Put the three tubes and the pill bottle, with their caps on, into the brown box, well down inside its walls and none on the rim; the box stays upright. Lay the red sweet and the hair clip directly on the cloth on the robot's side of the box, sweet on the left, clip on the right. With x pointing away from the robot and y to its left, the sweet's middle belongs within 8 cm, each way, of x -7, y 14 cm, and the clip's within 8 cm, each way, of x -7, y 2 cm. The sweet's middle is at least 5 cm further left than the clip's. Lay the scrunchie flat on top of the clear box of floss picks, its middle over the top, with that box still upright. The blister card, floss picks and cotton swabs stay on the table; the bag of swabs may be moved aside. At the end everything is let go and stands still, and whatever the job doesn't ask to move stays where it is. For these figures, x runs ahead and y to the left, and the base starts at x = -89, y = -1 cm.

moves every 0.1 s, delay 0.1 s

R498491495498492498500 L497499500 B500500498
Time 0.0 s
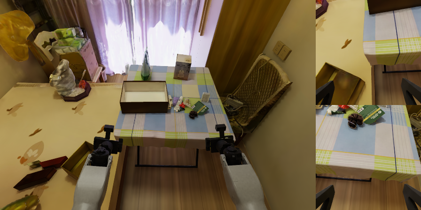C547 R583685363503561579599488505089e585655211 L444687360492562578599515499089e452656209 E500547

R494481491496484496500 L494496500
R498474489496481494500 L488493499
R504473490497482492500 L482491498
R501475489496481493500 L475488497
R496475488496480494500 L473487497
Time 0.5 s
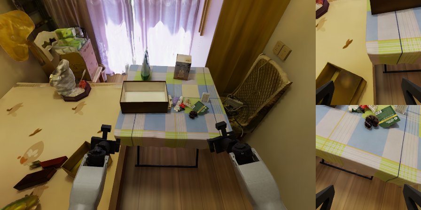C547 R580676357486567573593483533089e602652212 L439684359492562578599514499089e449656208 E500547

R498474488496480493500 L470485496
R499471489496480493500e561472515 L468485496
R499472489496479493500e560469517 L467484495
R498473488496478493500e558466519 L466484495
R498475487495478492500e555463520 L467484495
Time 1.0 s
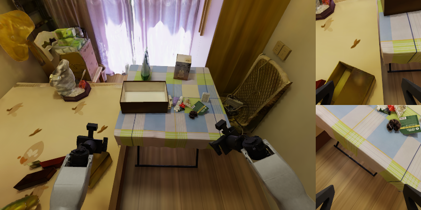C547 R577667351470574561576480562089e626641216 L424678356492562578599514499089e440654206 E500547

R498476486495478492500e551462522 L468484495
R498477487496478493500e546461522 L470485495
R499479488497479493500e540463521 L472486496
R499482488497480493500 L476488497
R498484488497481493500 L480489497
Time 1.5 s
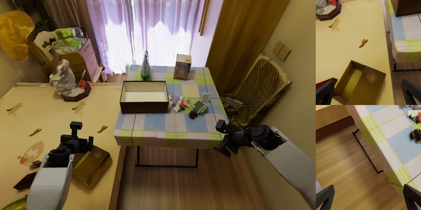C547 R574658342458582538544481588089e646624226 L410672353492562578599514499089e431651204 E500547

R497487488497481494500 L486491498
R497488488497481494500 L490494499e486495498
R496490487497481494500 L495496501e489496499
R496492487497481494500 L495496501
R495493487497481494500 L499497502
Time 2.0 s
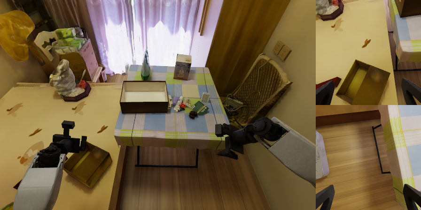C547 R571656335456588519514485598089e653614234 L406670353492562578599514499089e427650203 E500547

R495494486497482494500 L500498502
R494495486497482495500 L500498502
R494496486496481495500 L500498502
R497496493498489497500 L500498501
R497495495499491497500
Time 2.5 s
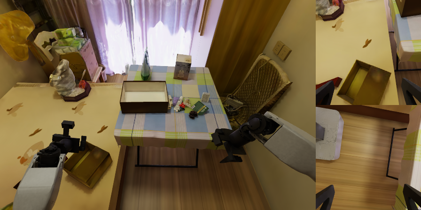C547 R568654327460592500482492598089e655610240 L406670353492562578599514499089e426650203 E500547

R496497493499489497500 Le493497499
R495500488497487497500 Le492497499
R497498495499493498500
R497497498500495498500
R496499495499493498500
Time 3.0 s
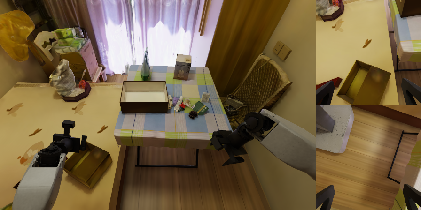C547 R568654324465593493470496595089e654608244 L406670353492562578599515499089e425649203 E500547

R495499492498491498500
R494499493499492498500e501492511
R495498495499492498500e502490511
R499496498500495498500
R503495504 Le494498499
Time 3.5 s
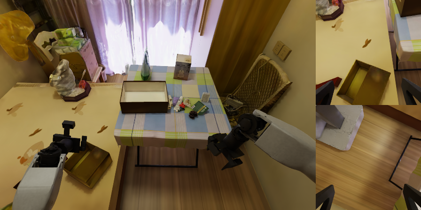C547 R565655320468594485458500591089e654607247 L407670353492562578599514499089e425649203 E500547

R502498502 Le494498499
hold
hold
hold
hold
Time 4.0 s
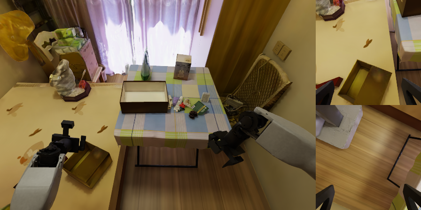C547 R565654321469594486458499591089e654606248 L406669353491562578599515499089e423649203 E500551

E499578
E499578
E500537
hold
hold
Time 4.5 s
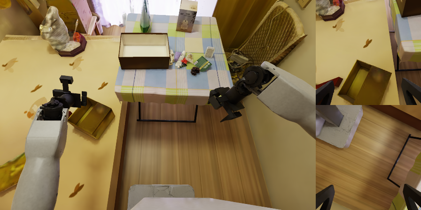C562 R564648320469594487459499591089e652600246 L405663355493562578599515497089e420642206 E500562

B505500500
B510500500
B515500500
B518500500
B520500500
B520500500
B520499499
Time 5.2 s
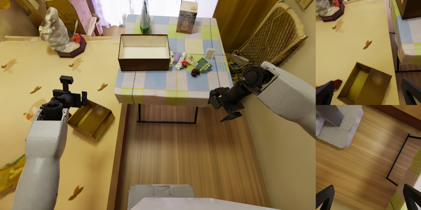C562 R562652320469594487459499591089e650605246 L403668353492562578599515498089e419647203 E500562

B520499500
B520499500
B520499500
B520499500
B520499500
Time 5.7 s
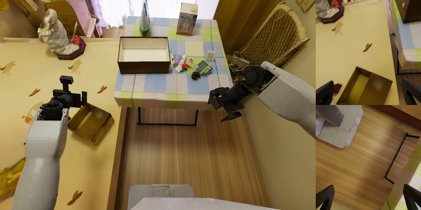C562 R565649323469594487460499592089e652602247 L406665358493562578599515497089e420644208 E500562

B520499500
B520499500
B520499500
B520499500
B520498500
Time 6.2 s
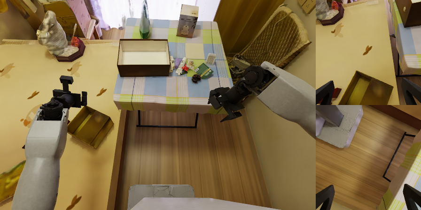C562 R565648324469594487459499591089e652600250 L405663358493562578599515498089e421642208 E500562

B520498500
B520498500
B520498500
B520498500
B520498500
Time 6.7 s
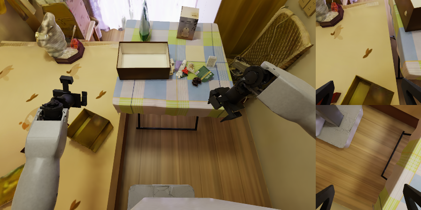C562 R565648323469594486458499591089e653600250 L405663355492562578599515499089e423642205 E500562

B520498500
B520498500
B520498500
B520498500
B520498500
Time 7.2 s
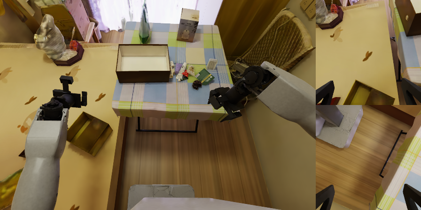C562 R566650320469594487459499591089e654603246 L407666354492562578599515498089e423645204 E500562

B520498499
B520498500
B520499500
B520499500
B519498500
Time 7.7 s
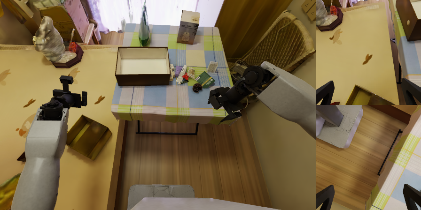C562 R567648323469594487459499591089e655600249 L408663357493562578599515498089e424642207 E500562

B519498500
B519498500
B520498500
B520498500
B520498500
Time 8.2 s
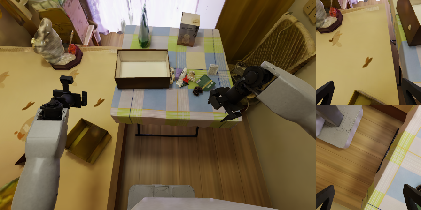C562 R562648322469594486458499591089e650600248 L403664354492562578599515499089e420643204 E500562

B520498500
B520498500
B520498500
B520498500
B520498500
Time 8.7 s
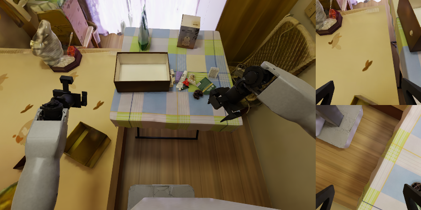C562 R563647321469594487459499591089e651600246 L404663355493562578599515498089e419642205 E500562

B520499500
B520499500
B520499500
B520498500
B520498500
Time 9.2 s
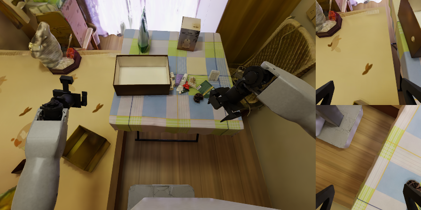C562 R564648322469594487459499591089e652600248 L405664356492562578599515498089e421643206 E500562

B520498499
B520498499
B520498500
B520498500
B520498500
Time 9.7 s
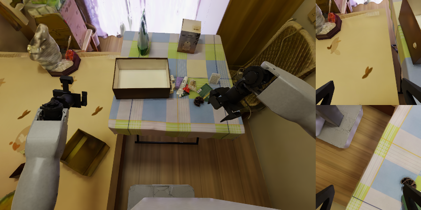C561 R561646324469594487459499591089e649599249 L402662358493562578599515498089e417641208 E500562

B520498500
B520498500
B520498500
B520498500
B520498500
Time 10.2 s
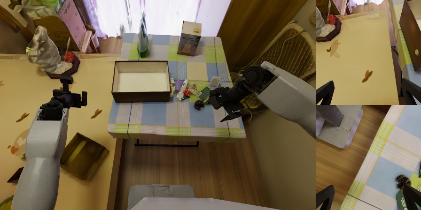C561 R568645325469594486458499591089e656598252 L408661358492562578599515499089e425640208 E500562

B520498500
B520498500
B520499500
B520499500
B520498500
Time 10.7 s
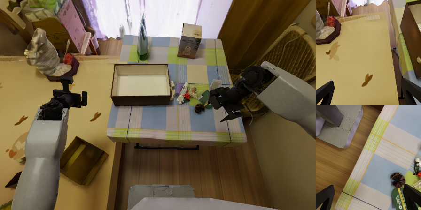C561 R565647325469594486458499591089e653599251 L406663357492562578599515498089e422642207 E500562

B520498500
B520498500
B520498500
B520498500
B520498500
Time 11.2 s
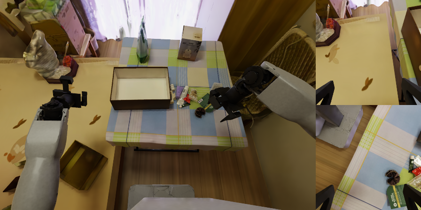C562 R566648323469594486458499591089e654600250 L406664355492562578599515499089e423643205 E500562

B520498500
B520498500
B520498500
B520498500
B520499500
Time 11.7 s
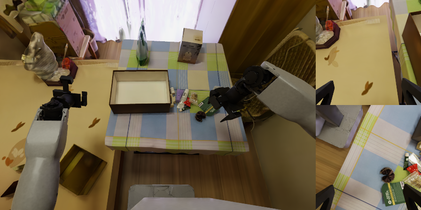C561 R562647323469594487459499591089e649600248 L403663357493562578599515498089e418642207 E500562

B520499500
B520498500
B520498500
B520498500
B520498500
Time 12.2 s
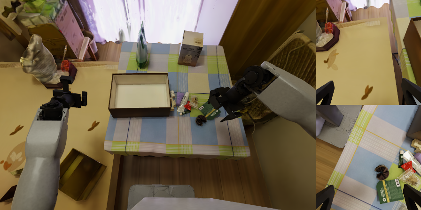C562 R564648322469594487459499591089e652601248 L405664356493562578599515498089e421643206 E500562

B520498500
B520498500
B520498500
B520498500
B520498500
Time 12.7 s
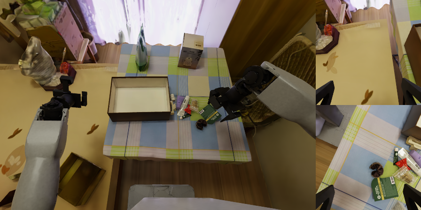C561 R565649323469594487459499591089e653601249 L406664357493562578599515498089e422643207 E500562

B520499500
B520499500
B520498500
B520498500
B520498500
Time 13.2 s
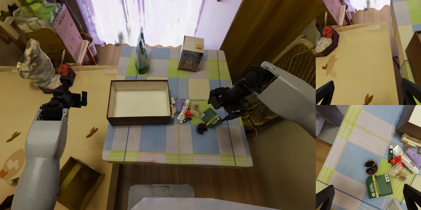C561 R561648326469594487459499591089e649600252 L402663359492562578599515498089e418642209 E500562

B520498500
B520498500
B520498500
B520498500
B519498500
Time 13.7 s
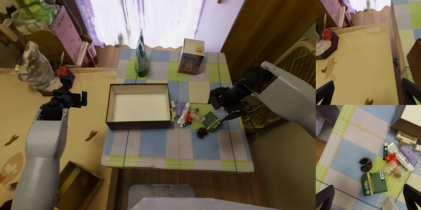C562 R564647325469594486458499591089e652599251 L404663358492562578599515498089e421641208 E500562

B519498500
B519499500
B520499500
B520498500
B520498500
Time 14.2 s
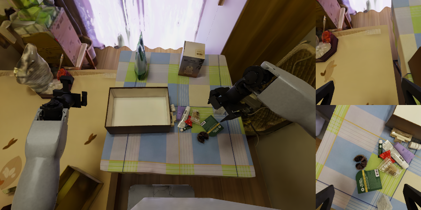C561 R563648325469594487459499591089e650600251 L404663360493562578599515497089e419642209 E500562

B520498500
B520498500
B520498500
B520498500
B520498500
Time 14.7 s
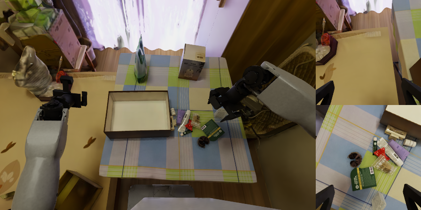C562 R564647323469594486458499591089e652599249 L404663355492562578599515499089e422642205 E500562

B520498500
B520498500
B520498500
B520499500
B515499500
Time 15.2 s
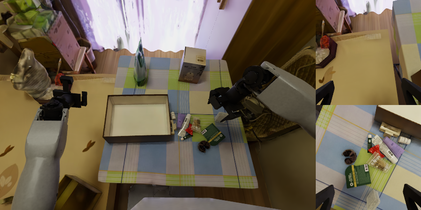C562 R561647327469594486458499591089e650599253 L402662359492562578599515499089e419641208 E500562

B510499500
B505499500
hold
hold
hold
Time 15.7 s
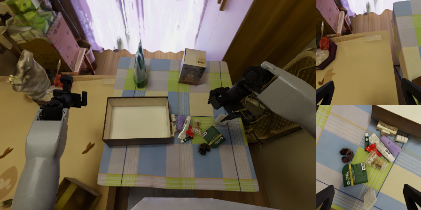C561 R565647322469594487459499591089e651601249 L406663356493562578599515498089e421642206 E500562

R493512502501492500460
R485524505503484499460
R478531506504480498467
R474528507505480499488e480511521
R475526509505480499500e482507522
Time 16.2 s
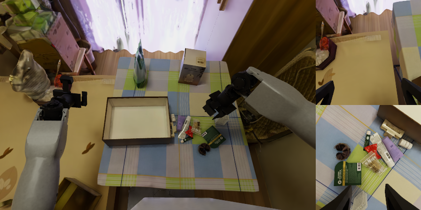C561 R559659323476596484438498578042e646604253 L406663356493562578599515498089e421642206 E500562

R478525511505481499500
R479526513505483499500
R475528510504485500500
R477527507503487500500
R477527507503485499500
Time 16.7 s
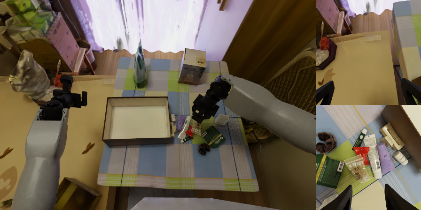C561 R550673327482597485418494556042e637609261 L406663356493562578599515498089e421642206 E500562

R478529507504483499500e479507517
R482519506503488500500e485502514
R485514507503489499500
R487516510504487499500
R486524508503489499500
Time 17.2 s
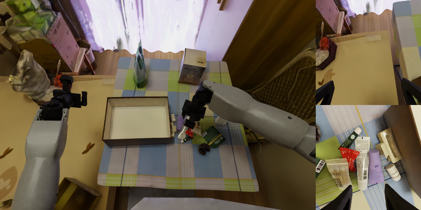C561 R543684331489599487406494535042e629613266 L406663356493562578599515498089e421642206 E500562

R484524503501493500500
R486521501500496500500
R491516501500497500500
R495513501
R497512500
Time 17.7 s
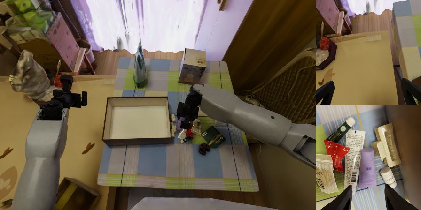C561 R538693333490599488404493527042e623615269 L406663356493562578599515498089e421642206 E500562

R498511499
R498510498
R498509498
R498509499
R498509498
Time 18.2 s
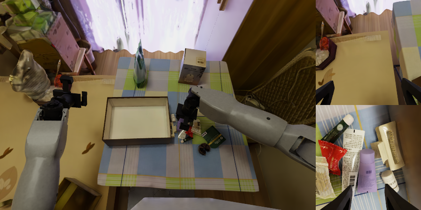C561 R538697333490599488404493527042e622617269 L406663356493562578599515498089e421642206 E500562

R498507499
R498503498
R498501499
R498501499
hold
R498500499
hold
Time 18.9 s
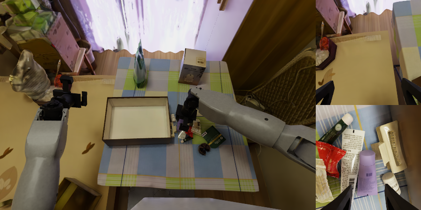C561 R538699333490599488404493527042e620618268 L406663356493562578599515498089e421642206 E500562

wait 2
R498515499
R497530499501500501500
R498526498
R499518495
R500513500
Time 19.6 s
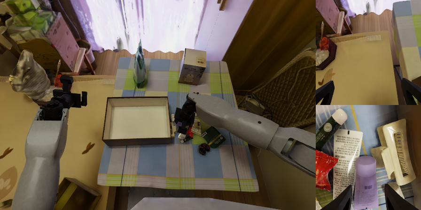C561 R538709330489599488404493527042e618620268 L406663356493562578599515498089e421642206 E500562

R500511503
R499511502
R500511501
R501511501
R502508500500500499495
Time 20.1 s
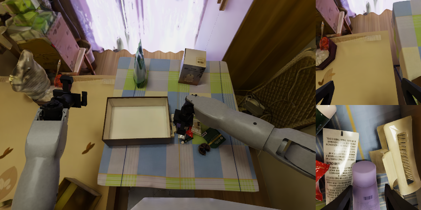C561 R536712333488599489404491527042e616621268 L406663356493562578599515498089e421642206 E500562

R504506498500500498495
R503502499500500499490
R501500501500500500490
R501500501500501500490
R502500501500501499495
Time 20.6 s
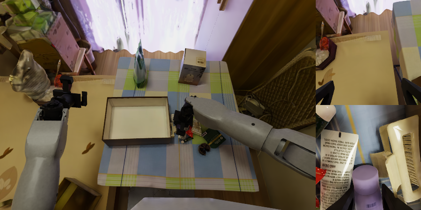C561 R537714332488599489404492527034e616622267 L406663356493562578599515498089e421642206 E500562

R501500501500500500495
R501485500500500500495
R501471501500500500505
R500455501
R502447505
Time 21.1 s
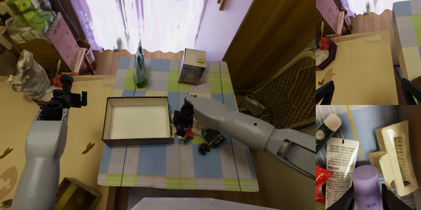C561 R536704330489599487404493525034e618620268 L406663356493562578599515498089e421642206 E500562

R504464507
R503485505
R503499501
R501503497
R501502498
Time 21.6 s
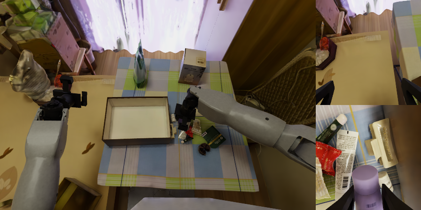C561 R536697332489599489404492525034e621617269 L406663356493562578599515498089e421642206 E500562

hold
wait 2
R495478502500499499500
R489456503500498499500
R480447506500497500500
R474446513502496501500
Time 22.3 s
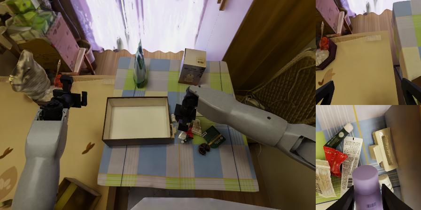C561 R534686331491599487403494524034e620615271 L406663356493562578599515498089e421642206 E500562

R471463512501496500500
R462477509500495500500
R464485506500496500500
R463495505500495500500e474493523
R463501507500495500500e472491524
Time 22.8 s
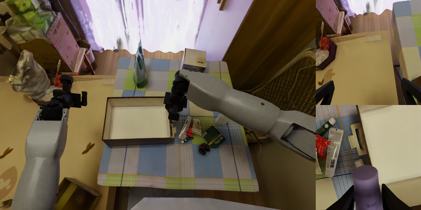C561 R519675335493599486402495517034e612613281 L406663356493562578599515498089e421642206 E500562

R470501510501496499500
R469503513
R469516508501497501500
R473519504
R480526499e477502506
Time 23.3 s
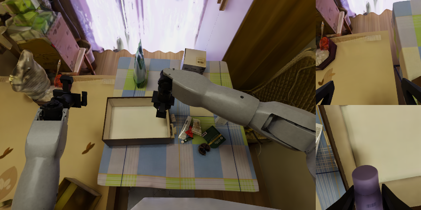C561 R507682340494599487401496514034e599612287 L406663356493562578599515498089e421642206 E500562

R483531501499498500500e478503504
R484534503
R487518505
R486520501
R487526500
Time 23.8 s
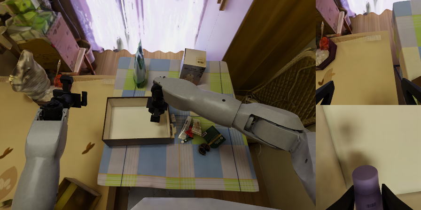C561 R502695342495599487401496513034e590615287 L406663356493562578599515498089e421642206 E500562

R487530501500498500500
R489522497
R491518497
R494515499
R495514499
